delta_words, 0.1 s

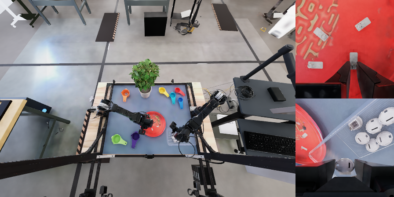R 224 929 102, -42 89 -14, 72 24 -66, 33. L -11 998 182, 31 95 -7, -23 0 -97, 8. Camera 1035, 0 90 43, 100 0 0

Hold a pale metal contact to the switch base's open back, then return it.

R right 9 down 4 near 5 tipaway 4 ccw 5 tipright 3 close 33 L left 1 down 7 tipaway 1 tipleft 1 close 8
